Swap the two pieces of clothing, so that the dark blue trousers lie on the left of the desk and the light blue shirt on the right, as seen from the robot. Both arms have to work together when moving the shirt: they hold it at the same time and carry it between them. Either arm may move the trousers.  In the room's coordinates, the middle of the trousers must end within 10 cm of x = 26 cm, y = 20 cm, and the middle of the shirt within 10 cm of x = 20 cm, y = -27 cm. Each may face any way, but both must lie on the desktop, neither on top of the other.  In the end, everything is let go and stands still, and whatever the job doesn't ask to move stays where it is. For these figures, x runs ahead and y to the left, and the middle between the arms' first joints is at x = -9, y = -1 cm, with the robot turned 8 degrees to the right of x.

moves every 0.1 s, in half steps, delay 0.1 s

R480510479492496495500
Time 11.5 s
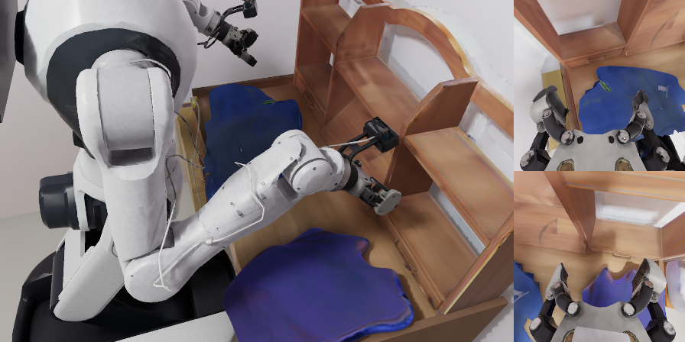C546 R566660393575557533542498409120e453656342 L500659528581559501502499400120e387645486

R460520462483492492500
R447532448479490492500
R464522466485492495500
R463522464485494495500
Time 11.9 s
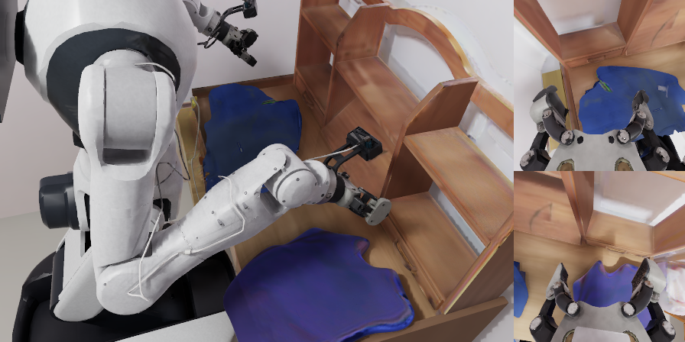C546 R560664387576556532546487412120e444653335 L500659528581559501502499400120e387645486

R457520458483492492500
R445530449479490492500
R463522464485494495500
R462524465486492497500
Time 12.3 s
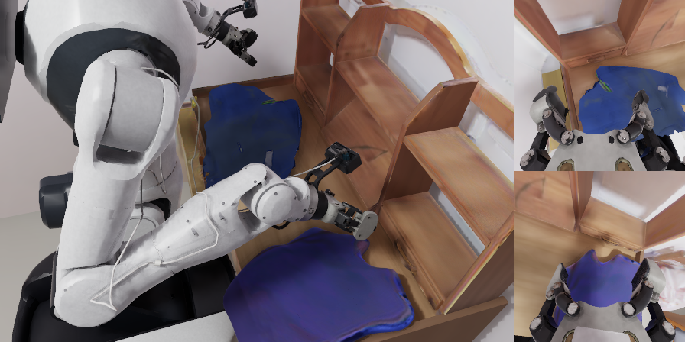C546 R552667379578555530550474417120e432646327 L500659528581559501502499400120e387645486

R457522458481490493500
R446532447479490492500
R463522467486494497500
R460524466485494498500
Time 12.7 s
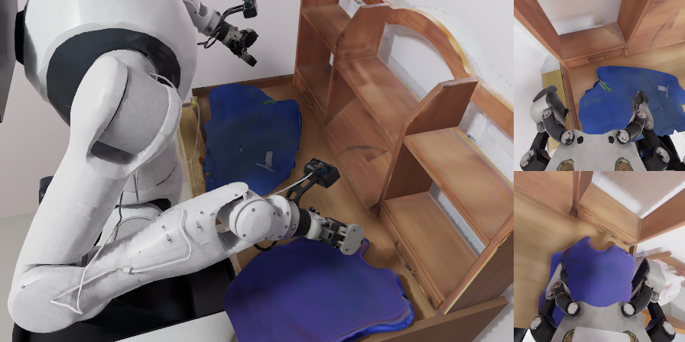C546 R544671371579554529553462424120e422637321 L500659528581559501502499400120e387645486

R456520459480490491500
R442532449479488492500
R463522467487494499500
R459520469483492499500
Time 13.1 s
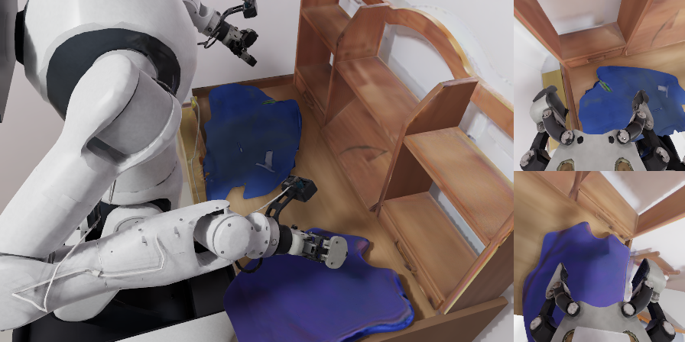C546 R536675364580553527555450433120e413627318 L500659528581559501502499400120e387645486

R452514464477486493500
R451520467479488497500
R448520466477488498500
R443516465472484494500
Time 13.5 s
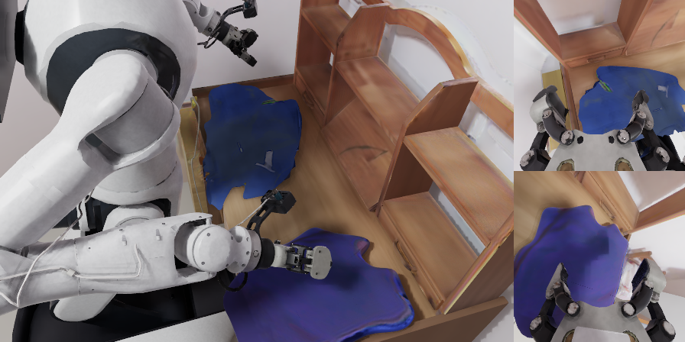C546 R528678358581553526558439446120e407616315 L500659528581559501502499400120e387645486

R454514472480490498500
R451516471480490498500
R445512468474484493500
R453516473480488498500
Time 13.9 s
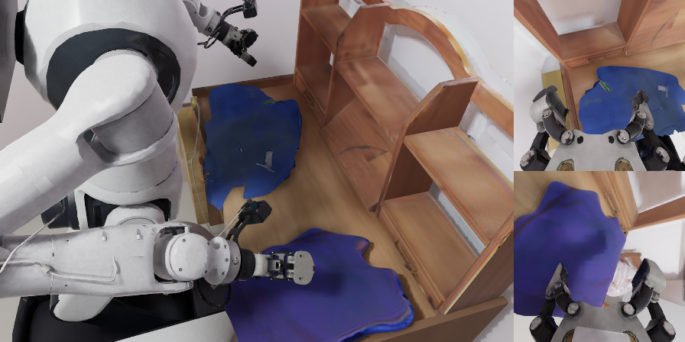C546 R519679353581553526559429462120e403606315 L500659528581559501502499400120e387645486

R451516471479490501500e469468526
R446512466474486495500e461466536
R455514469482492497500
R460522473479490501500
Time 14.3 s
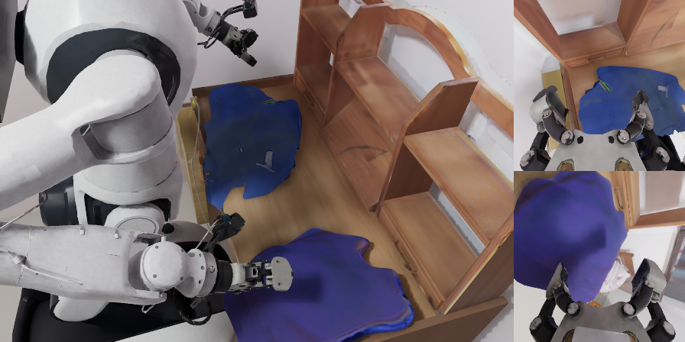C546 R509682347580555524560422480120e398598318 L500659528581559501502499400120e387645486

R455528474473484503500e480484522
R456548478472482512500e486500518
R464566476472486520500
R480564487472484520500
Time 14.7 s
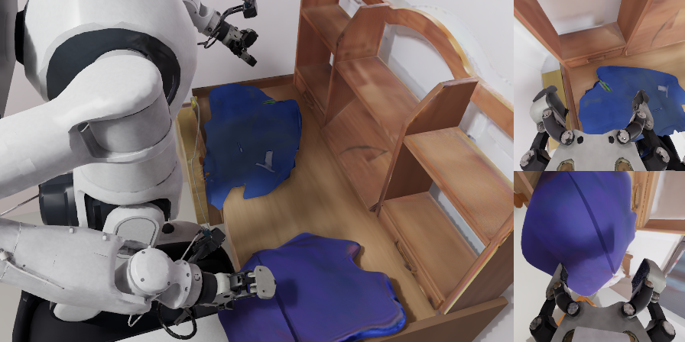C546 R501689343574563523565424501120e396596320 L500659528581559501502499400120e387645486

R485564495473482521500
R500564500480486522500e520552490
R514562503485490521500e525568494
R528554506492498514500
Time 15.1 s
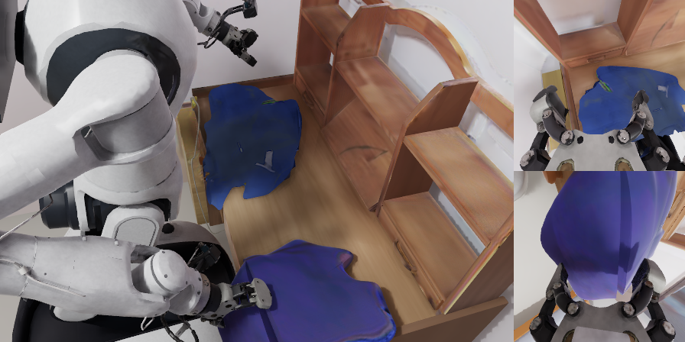C546 R498703342560578518576438520120e400601317 L500659528581559501502499400120e387645486

R530548507495498508500
R500500500500500500500
R500500500500500500500
R508494502
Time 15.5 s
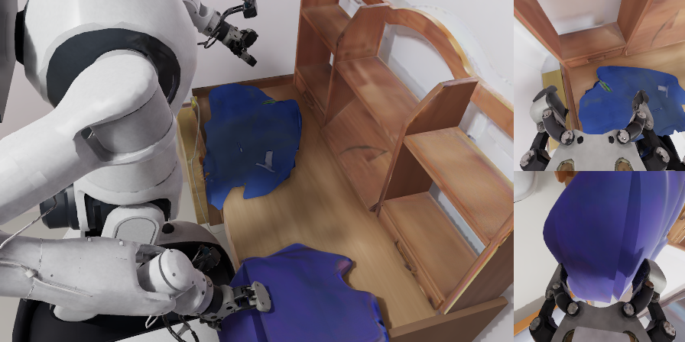C546 R496705342556581517578442522121e400604316 L500659528581559501502499400120e387645486

R508490502
R506490501e498498501
R504496502
R504496502
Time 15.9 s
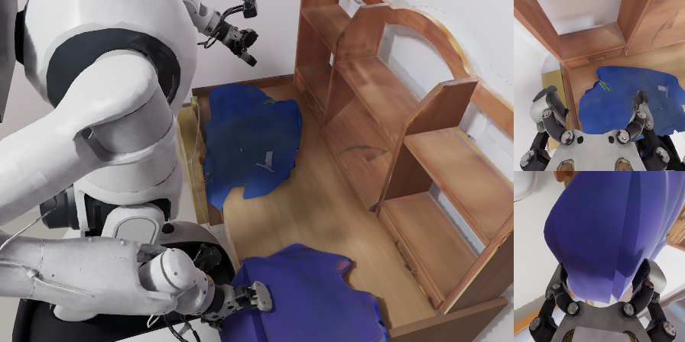C546 R497705342556581517578442522121e400604316 L500659528581559501502499400120e387645486

R504496502
R504496502
R487492494503500489500
R470488486506500480500
R449494478506500480500
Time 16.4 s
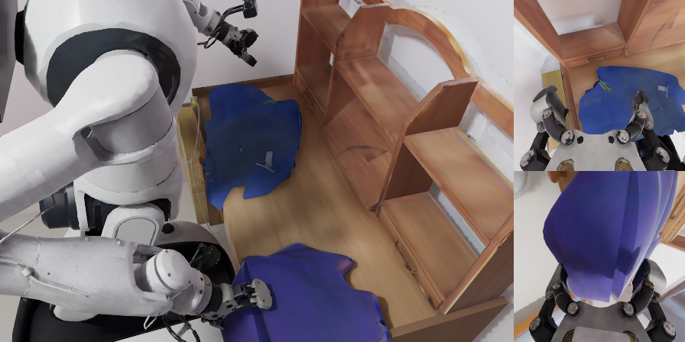C546 R497702342562576519573435521121e399602318 L500659528581559501502499400120e387645486

R442500475504500481500e464472544
R443504477505502478500e465490550
R451508479506504475500
R463512486505502485500
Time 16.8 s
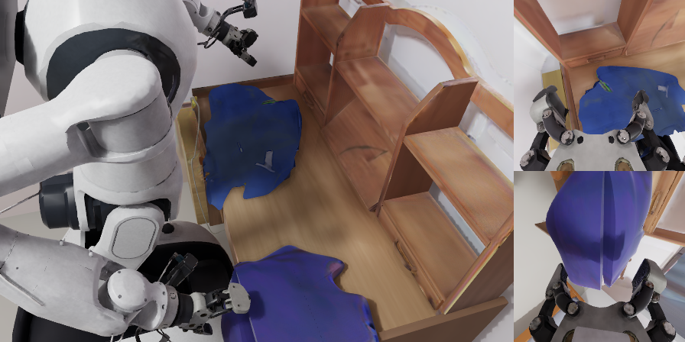C546 R488700338575562522559421518121e393598325 L500659528581559501502499400120e387645486

R470512490504502488500
R477504493506500482500
R474510493505500485500e491522527
R479510492504502491500e491522527
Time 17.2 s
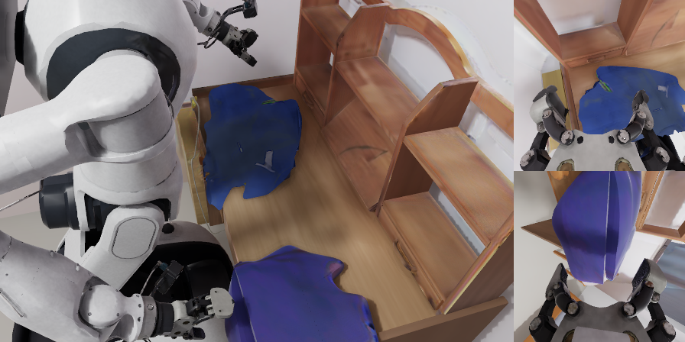C546 R483700337582551525549414515121e391600328 L500659528581559501502499400120e387645486

R485506491502502492500
R486504492504502491500
R484506493504502491500
R482508494504502491500
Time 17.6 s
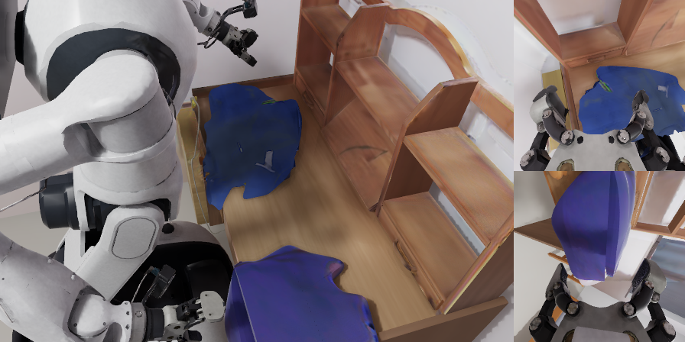C546 R481700336586543526541410513121e390603332 L500659528581559501502499400120e387645486

R488508496501502494500e495518522
R492508498e494512520
R498504497
R498504497
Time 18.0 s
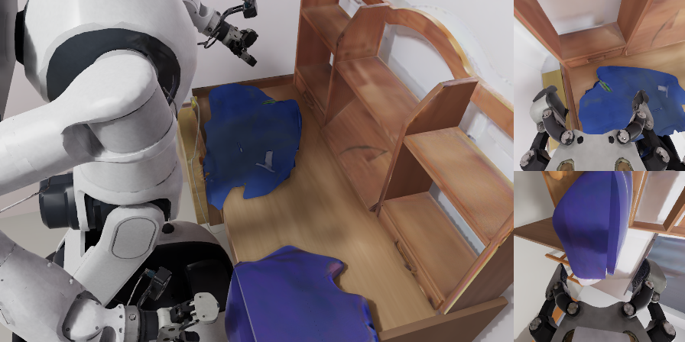C546 R479701336588539526538408511121e390605334 L500659528581559501502499400120e387645486

R497504499
R497504499
R497502499
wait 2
R507474500498500508460
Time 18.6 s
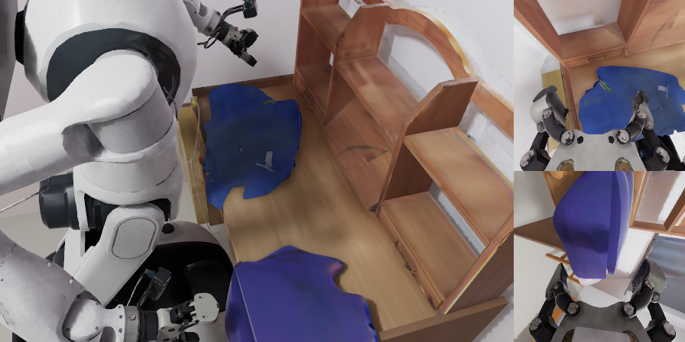C546 R479701336588540525538408511121e389604334 L500659528581559501502499400120e387645486

R514446500496500517460
R525428503494498520460
R529432505494498520460
R548448513494498520460e489470521
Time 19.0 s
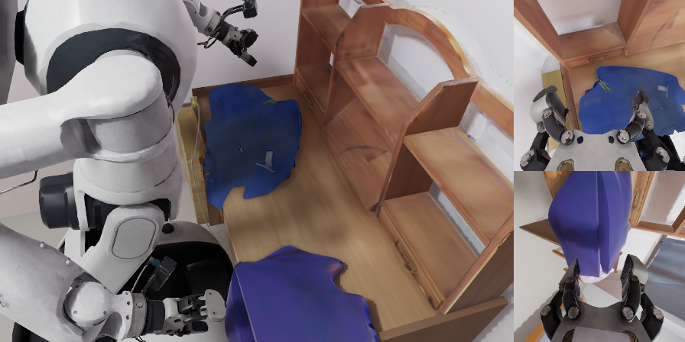C546 R482692336582552524550414514071e388595334 L500659528581559501502499400120e387645486

R563466517492498521460e490506522
R578474520492500517460
R577482521493500516472
R556488517496498509488
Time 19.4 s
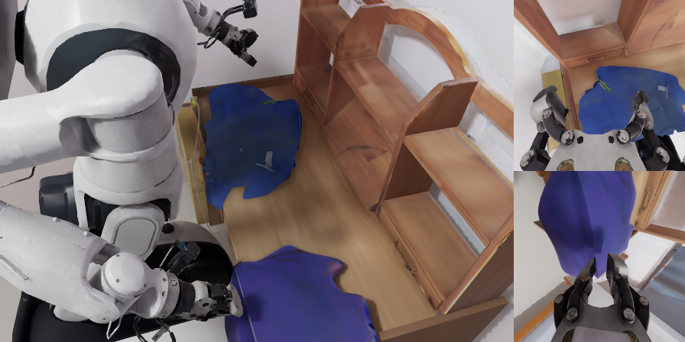C546 R493688338572567520564425518013e387594335 L500659528581559501502499400120e387645486

R547494515499498506493e510548496
R538506512498498508500e512554497
R541502512499500506500
R531506509498500504500
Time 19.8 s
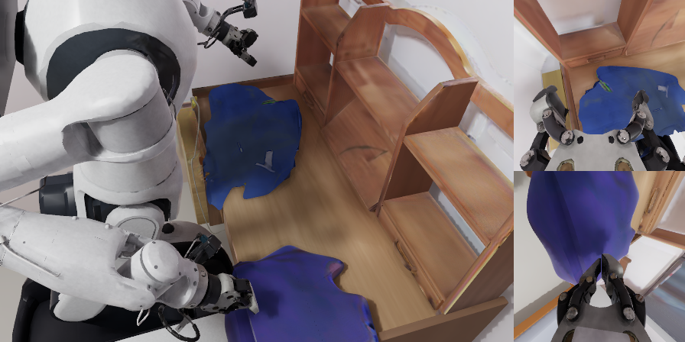C546 R501689341566572519570431520000e390602332 L500659528581559501502499400120e387645486

R525506510499498503500
R520508509
R515508505499500503500
R512508504
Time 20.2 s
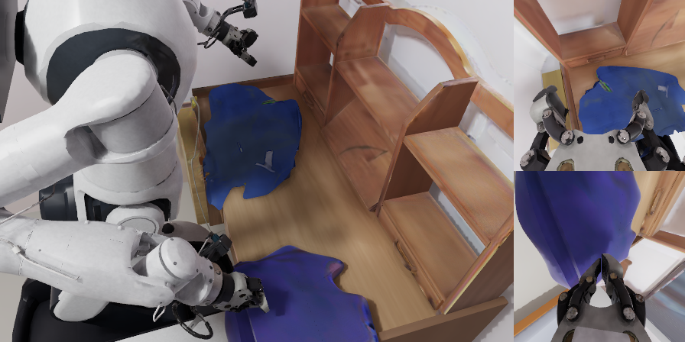C546 R505690342564574519571433521000e393608329 L500659528581559501502499400120e387645486

R513506506499500503500
R513508506
R511506507501500502500
R506504506e509502485
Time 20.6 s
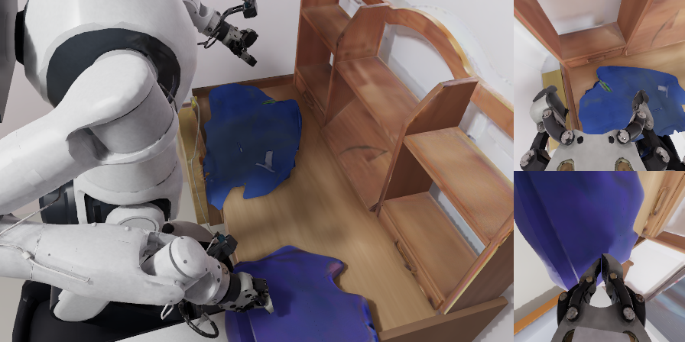C546 R507692342563576518573435521000e395611328 L500659528581559501502499400120e387645486

R504500502e506496487
hold
hold
hold
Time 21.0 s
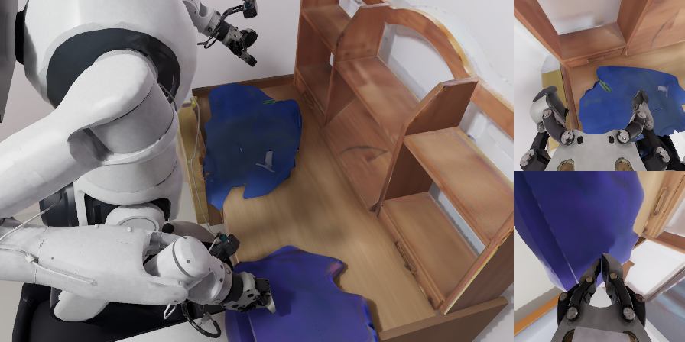C546 R508692342563576518573435521000e396612326 L500659528581559501502499400120e387645486

R501506502
R504514502
R508518505
R509518504
R509516504e515510483
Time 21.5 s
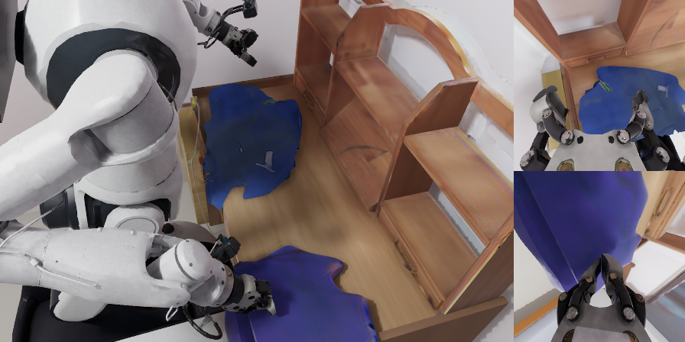C546 R508695343562576518573435520000e397613326 L500659528581559501502499400120e387645486

R509514504e514506482
R508510505
R507506503
R508504502
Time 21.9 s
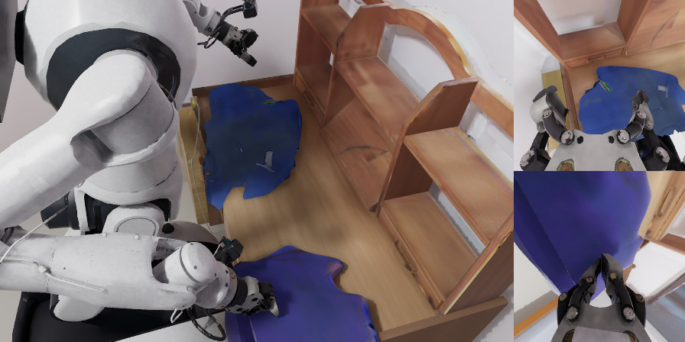C546 R510697343562576518573435521000e399615324 L500659528581559501502499400120e387645486

R508506505
R515504509
R523508514e520524490
R533506522e527532490
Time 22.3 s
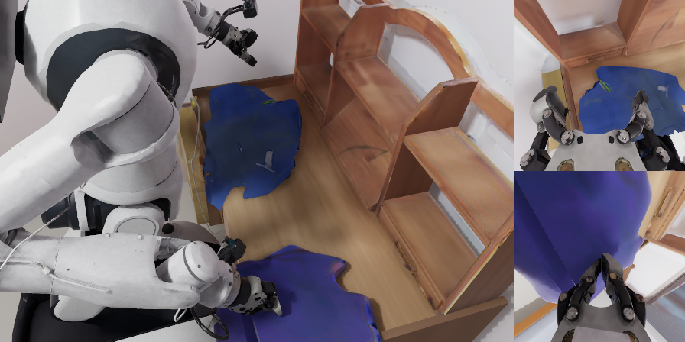C546 R512697344563576518573435521000e400616323 L500659528581559501502499400120e387645486

R540506527e532542492
R551504532e538548493
R574520546e561580488
R578518550e565584490
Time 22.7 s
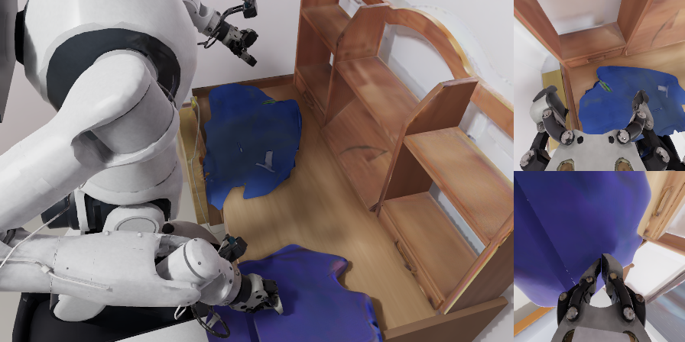C546 R513696343562576516573435521000e400615323 L500659528581559501502499400120e387645486

R500500500500500500500
R500500500
R500488500
R481496488
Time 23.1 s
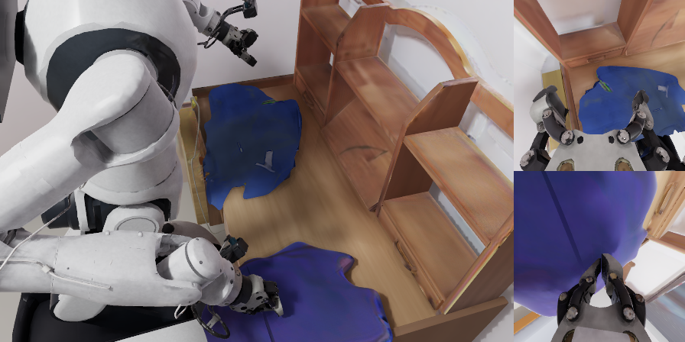C546 R511696342562577516574436521000e400615323 L500659528581559501502499400120e387645486

R490498495
R493500497
hold
hold
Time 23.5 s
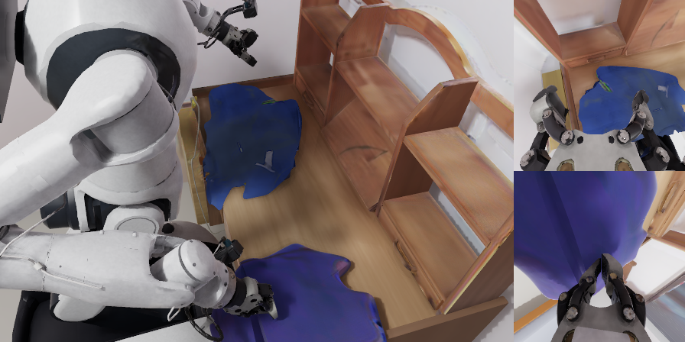C546 R509696341562577515574436521000e398612323 L500659528581559501502499400120e387645486

hold
R490472499501498494500
R477448498504496491500
R451454490504496488517
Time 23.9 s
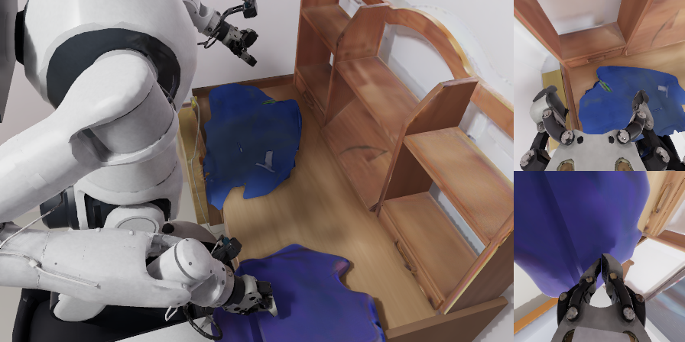C546 R508692341564575517572434521000e397609325 L500659528581559501502499400120e387645486

R436466484505498485517
R446488484502500492513e461456555
R443502484503502489527e466474566
R440500483506502480525
